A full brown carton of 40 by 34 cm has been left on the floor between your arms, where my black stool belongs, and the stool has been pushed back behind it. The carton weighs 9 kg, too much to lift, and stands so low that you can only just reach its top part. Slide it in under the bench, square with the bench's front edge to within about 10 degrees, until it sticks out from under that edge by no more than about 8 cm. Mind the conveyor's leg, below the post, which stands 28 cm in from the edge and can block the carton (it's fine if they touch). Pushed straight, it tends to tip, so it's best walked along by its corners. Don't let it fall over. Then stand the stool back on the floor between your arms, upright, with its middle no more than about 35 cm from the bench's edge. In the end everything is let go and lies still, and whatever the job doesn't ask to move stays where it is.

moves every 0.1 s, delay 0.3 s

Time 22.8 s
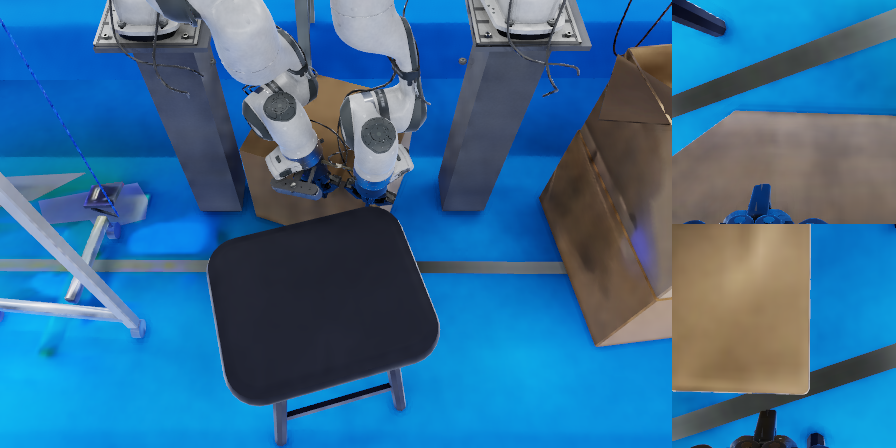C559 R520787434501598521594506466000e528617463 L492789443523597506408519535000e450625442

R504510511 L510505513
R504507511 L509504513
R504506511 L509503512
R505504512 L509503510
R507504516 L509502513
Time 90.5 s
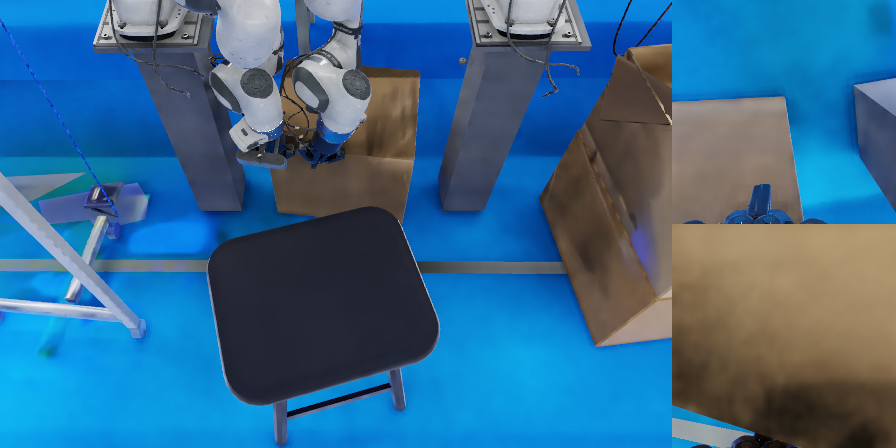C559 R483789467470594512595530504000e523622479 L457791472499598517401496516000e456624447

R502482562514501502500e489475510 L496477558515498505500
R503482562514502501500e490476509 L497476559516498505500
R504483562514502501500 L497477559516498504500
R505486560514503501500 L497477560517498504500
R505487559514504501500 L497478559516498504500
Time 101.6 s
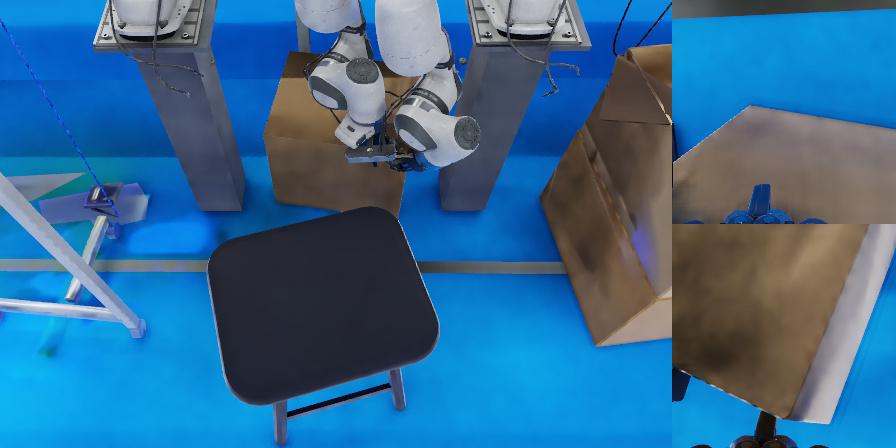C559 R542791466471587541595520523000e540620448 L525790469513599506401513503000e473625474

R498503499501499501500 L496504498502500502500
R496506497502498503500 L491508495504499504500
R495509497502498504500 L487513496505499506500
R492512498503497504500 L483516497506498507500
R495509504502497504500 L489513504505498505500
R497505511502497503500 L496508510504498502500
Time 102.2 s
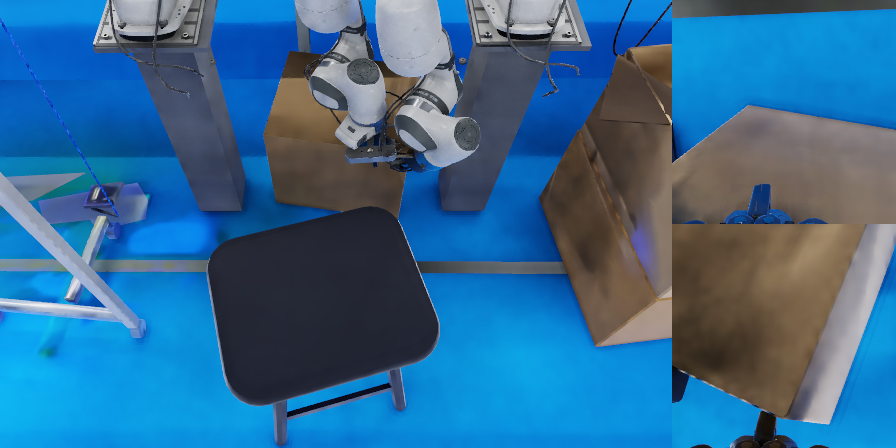C559 R542791466471586542595521523000e540621448 L525791469512599507401511503000e473626473

R502498518501498503500 L504500517503498501500
R506492525501498502500 L509494522
R510488532 L513490529
R514484538 L516486535
R516482542503501501500 L518484538502498500500
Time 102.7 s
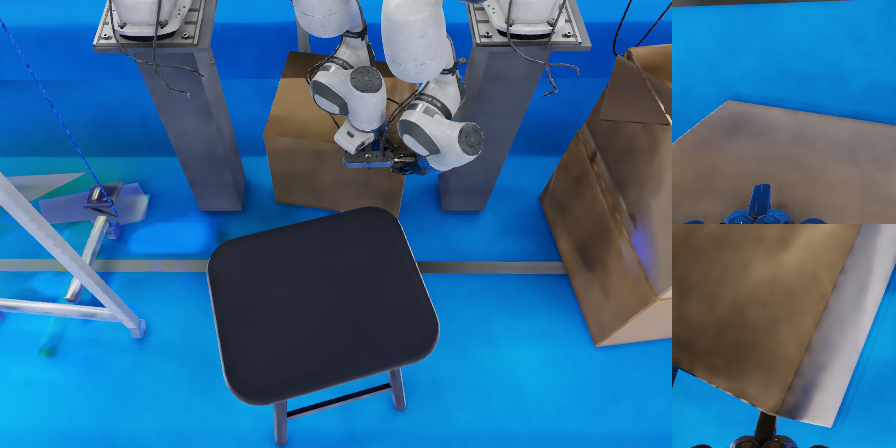C559 R542793466469585542594522525000e543623447 L522793470507599511400507503000e472627473

R518481545504502501500 L519483542503498500500
R518481546505502500500 L518483543504498500500
R516482545505502500500 L515484543504498500500
R514482544505503499500 L513485542505497500500
R513482544506504499500 L512485542506497499500
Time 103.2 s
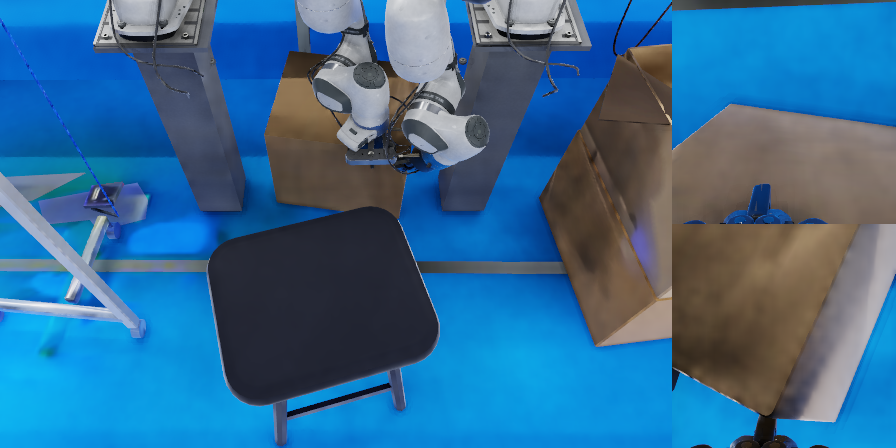C559 R544792467466586538593525526000e543622446 L524792470507599509400507503000e474627475

R514481545506505498500 L512484543507497497500
R515481547507507497500 L513483545508497496500
R516480549507508496500 L514483546509496495500
R517480551508510496500 L515483547510495494500
R518480552508510495500 L515482548511495493500
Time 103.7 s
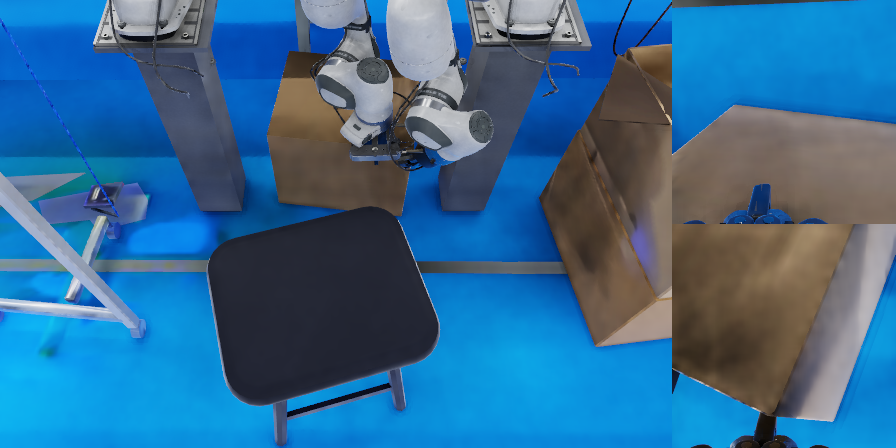C559 R546791469467586539594524526000e543621445 L526791472508599508400508503000e474626476

R519480554509511495500 L516482549511496493500
R520480554509510494500 L516482550511496493500
R518481553510509494500 L517483550511496493500
R500500500500500500500 L500500500500500500500
R500500500 L500500500
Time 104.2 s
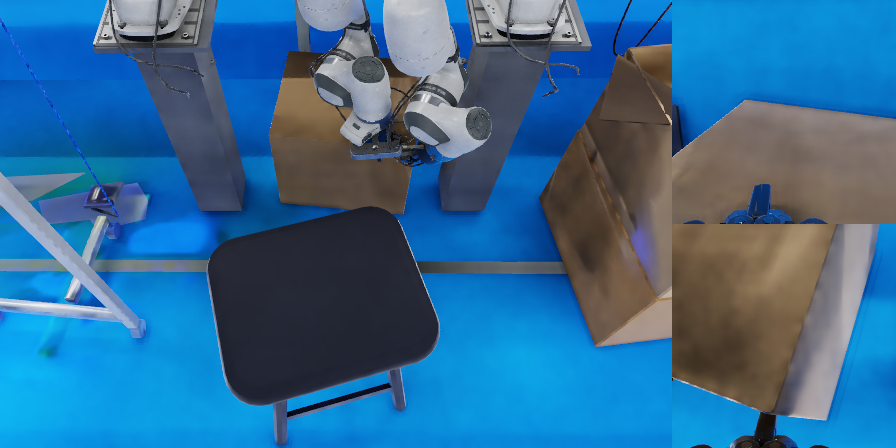C559 R548789471472587541596521520000e542619446 L528789473513599511401513501000e473625473

R497501500
R495501499
R493500497
R493500497
R488504494501500498500 L494505497501501502500
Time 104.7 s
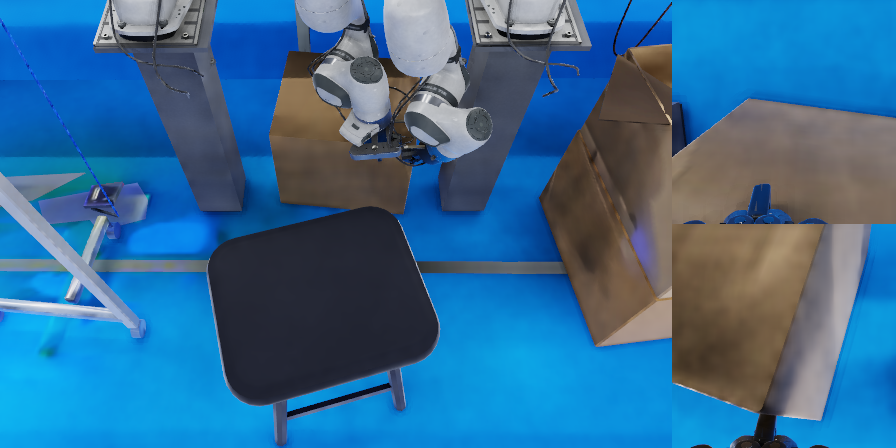C559 R550789471474587542596520519000e542620446 L528789473514598511401514501000e473625472

R482508491502500496500 L488510494501501503500
R479513492502500494500 L483515495502502504500
R479516495502500493500 L480518496502502505500
R487513505501500494500 L487513503501502503500
R496509513500500496500 L495507509
R506502518500500497500 L504499515
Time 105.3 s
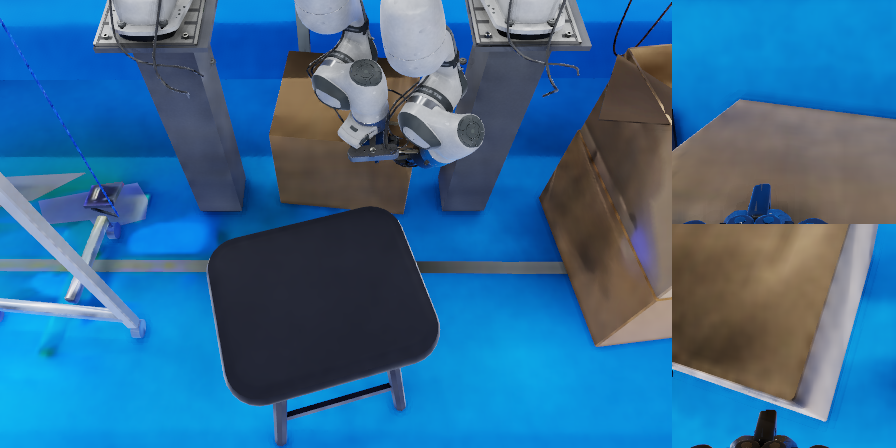C559 R546790469475586544596518519000e541620447 L525791473511599512401511502000e473626472

R511496518 L510493519
R514491522 L513488523
R517486527 L515484529
R518484530 L516482532
R519482533 L516481535503500500500
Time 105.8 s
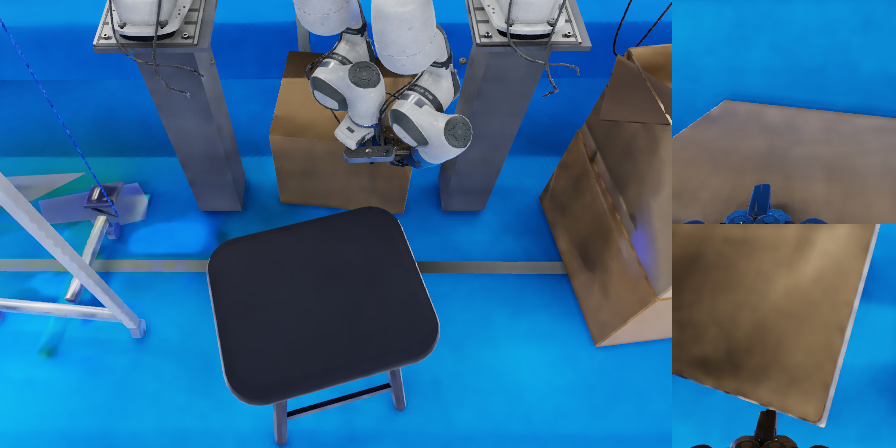C559 R544793471478587544597514520000e539622450 L523793474509599511400509503000e473627474

R518482534503501499500 L514482537504499500500
R500500500500500500500 L500500500500500500500
R500500500 L500500500
hold
hold
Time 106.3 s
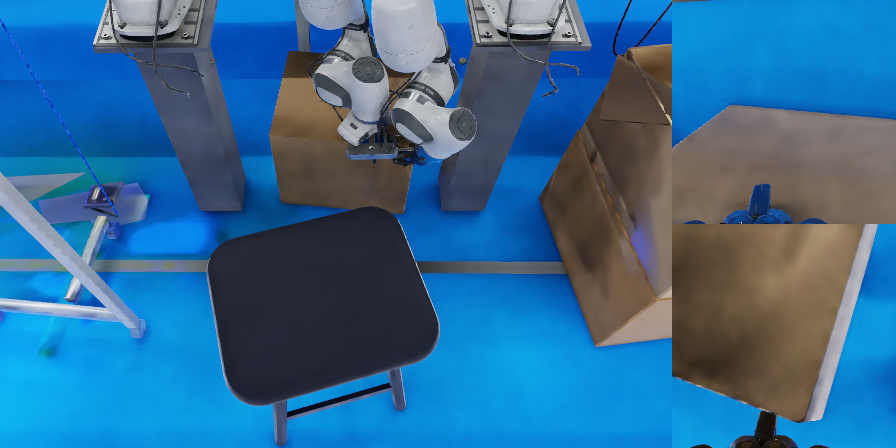C559 R546791471478589541597515520000e539621450 L525792473509599509400509504000e474626476

hold
R498503499501498499500 L495503498501500499500
R497505497502497498500 L489505496502500498500
R496508497502497497500 L485507496503500498500
R496509497502497497500 L482508497504500497500
R498507503501498498500 L488504504504500497500
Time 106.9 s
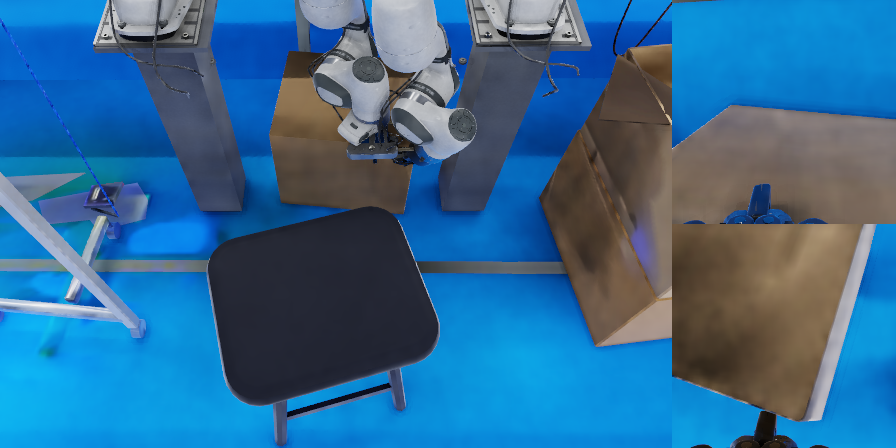C559 R546791471478588542597514520000e539621450 L525792473509599509400509504000e474627476

R501504509 L496499512503499497500
R504499513 L504493516502499497500
R507495516 L509489519502499497500
R510492520 L509487519501498498500
R513489524 L511485523
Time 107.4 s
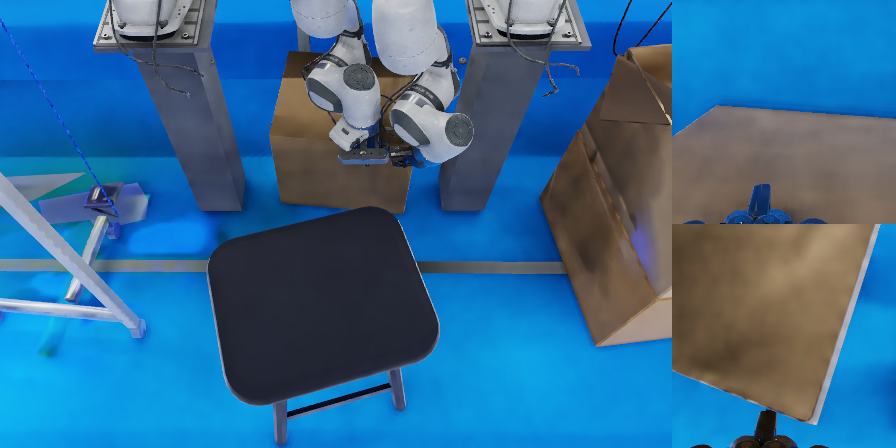C559 R545793471479588543597511523000e539622450 L520795473509599511401509506000e472628473

R516486528 L513482527
R519483533 L514480532
R521480537503502499500 L515478536
R523478541504502499500 L515477540503500499500
R524477546506504497500 L516477545506499497500
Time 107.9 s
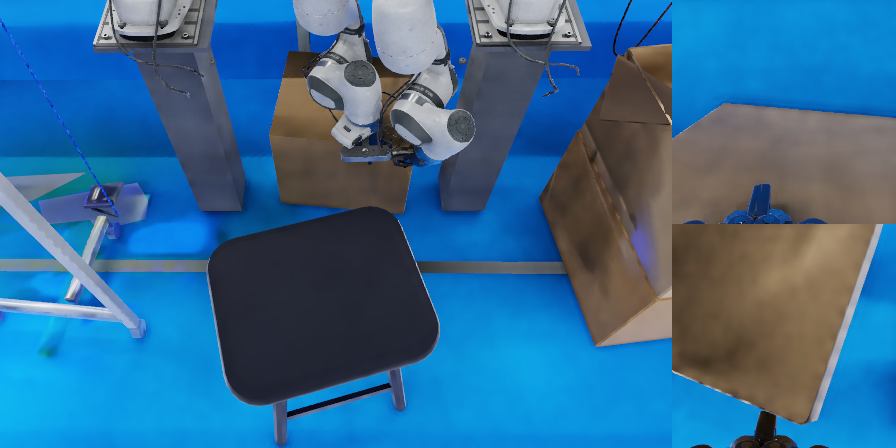C559 R546793471479589540596512524000e539622450 L522793474511599510401510505000e473628474

R525477550508507496500 L517477548508497495500
R525477554509509495500 L517478551510495493500
R526477557511510494500 L518477554512494492500
R526477560512511493500 L519477557514493491500
R525477562513511493500e480490519 L519476559515493491500
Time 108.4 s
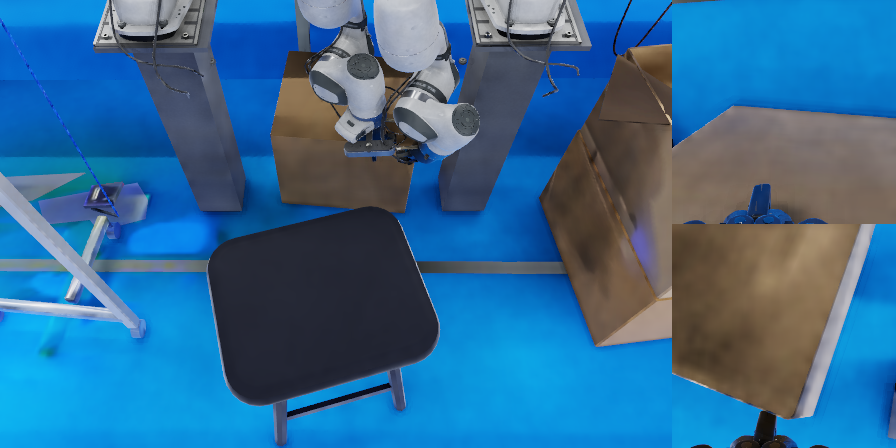C559 R549791472480589540597512523000e539620449 L525790475513599508401512505000e474625475

R524478561513511492500 L518478559515492491500
R523478561513510492500 L518479558515492491500
R500500500500500500500 L500500500500500500500
R500500500500500500500 L500500500500500500500
R496502495 L496502496
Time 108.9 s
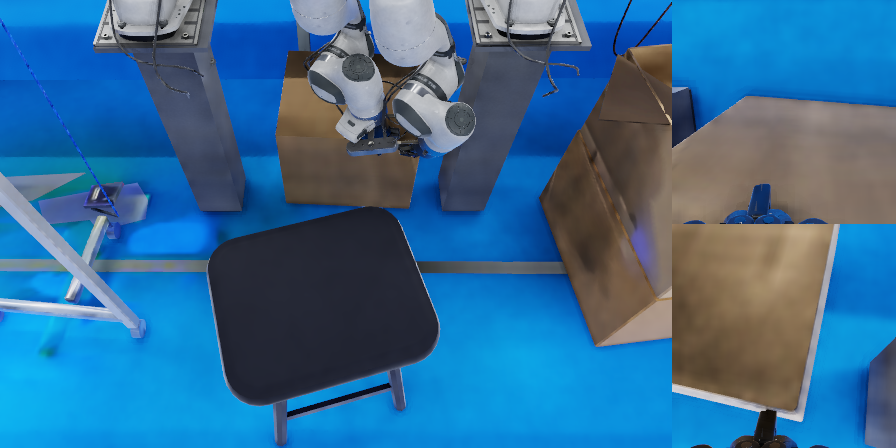C559 R552788476489588546599506514000e537619450 L528788477519597514402519502000e472625469

R496502495 L497501497
R496502495 L497501496
R497501496e502501497 L498501496
R498501497e502501497 L498501497
R498501497 L498500498
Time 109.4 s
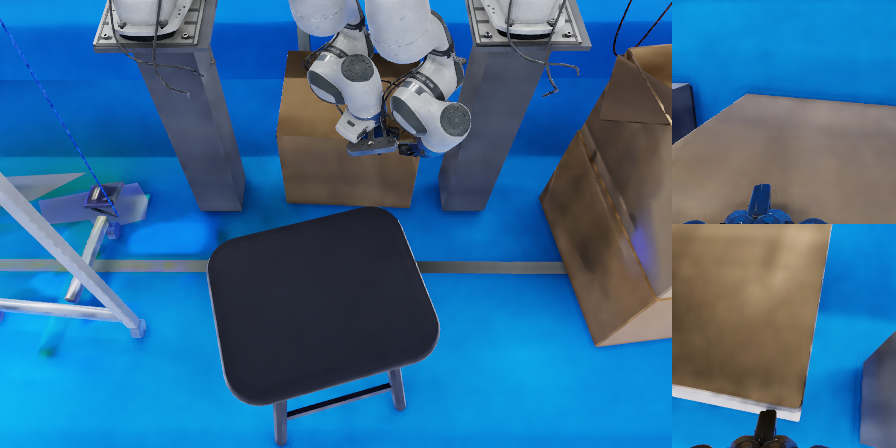C559 R552788477491588546599504512000e536618452 L528788478519597515402519501000e471625469

R499500498 L499500498
hold
hold
hold
hold
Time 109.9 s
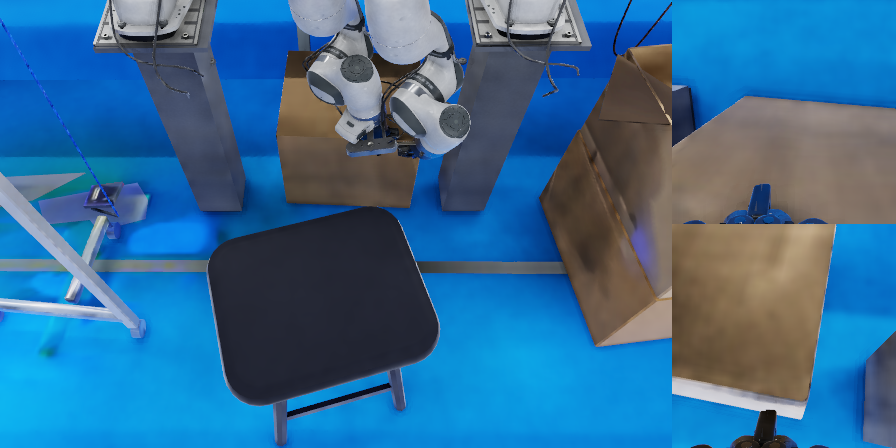C559 R552789476490588546599505513000e536619452 L528788477519597514402519501000e471625469

hold
hold
hold
hold
R494500498 L488500495500500501500
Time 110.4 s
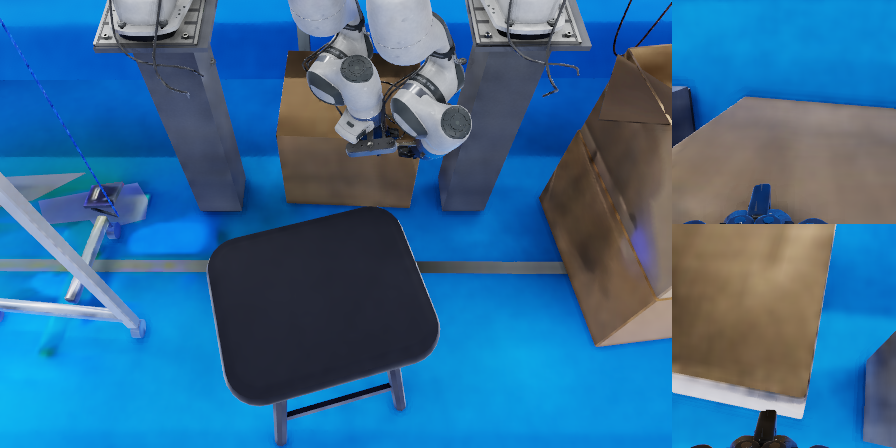C559 R552789475490588546599505513000e536619451 L528788477519597514402519502000e471625468

R489500495500500501500 L477500491501500502500
R479500494499500502500 L463500490501500503500
R472500494498499503500 L453499492502500504500
R472499496498499503500 L457496495502499503500
R468499496498499503500 L456494498502498503500
R464498495498499502500 L456492500502497503500
R467498495498499502500 L461490501501497502500
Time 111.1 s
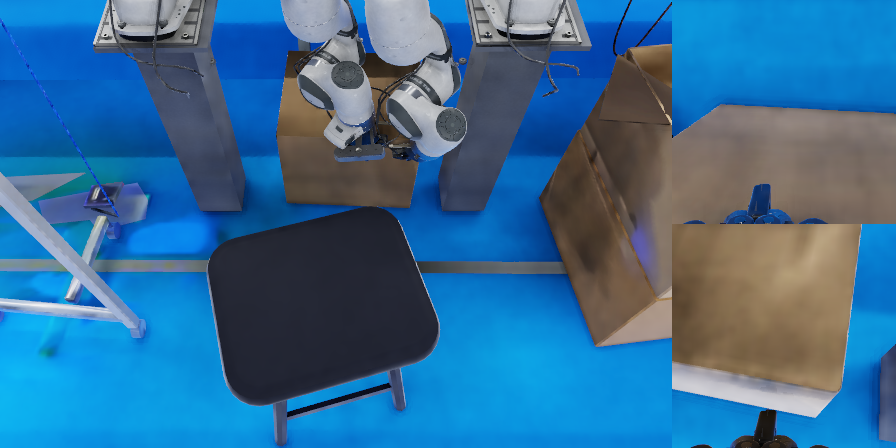C559 R547789474487588546599508513000e536619452 L518790474515598515401515504000e470625465

R463498496497500502500 L459491502501497502500
R460499497497500502500 L456491502502496502500
R464500498497501501500 L461492503502496502500
R461501499496501501500 L459493503502497502500
R459503500496501501500 L458493504502497502500
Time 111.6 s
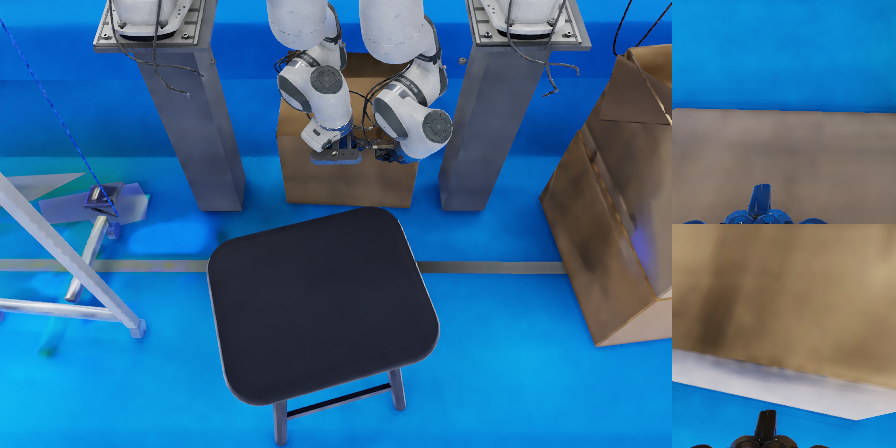C559 R534789473481587545598514515000e535618453 L502792474510598516401509506000e467624460

R463503501496500501500 L462493504502497501500
R461505502496500502500e485505524 L461494506502497501500
R459508503495500502500e486508526 L461495506502497501500
R460509504495500502500 L463496507502497501500
R457511507496499502500 L462498508501497501500
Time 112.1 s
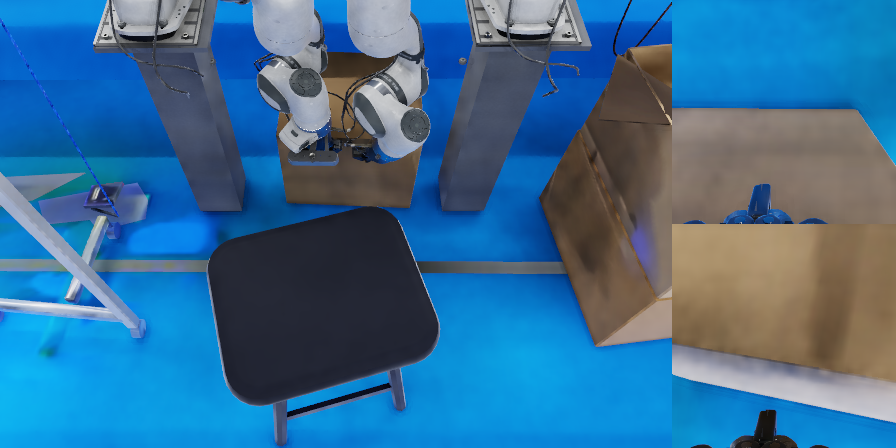C559 R518789473476587544597519514000e533619456 L487793474505598518400504505000e464624456

R456513508496499502500 L462500509
R456514507496498502500 L462501510501497500500
R457515507496499501500 L464502511501498499500
R459515507496499499500 L466503510501498498500
R472513511496499498500 L478500514501498497500
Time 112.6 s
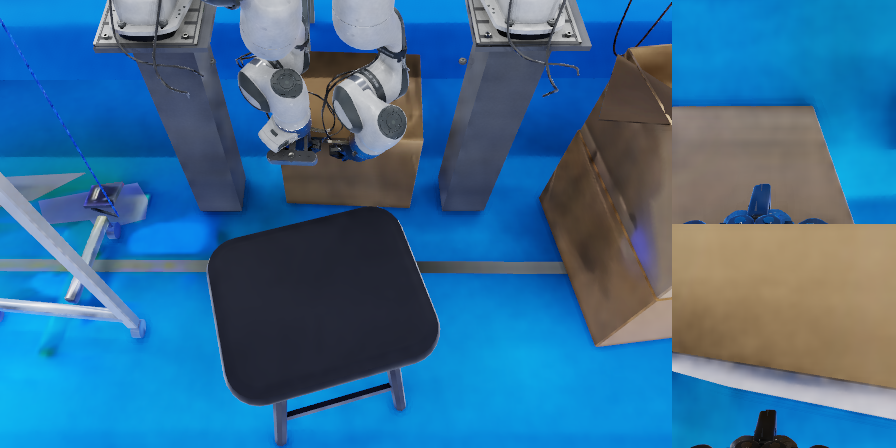C559 R502790475472586542596525514000e530620462 L472793476500598519400499505000e461625453

R484510515497500498500 L488498517501498496500
R493506517497500498500 L496495519501497496500
R496503516498500498500e493502517 L500492519501497496500
R496500514498499498500e492499516 L502491520501497496500
R495498516 L502490520501497497500
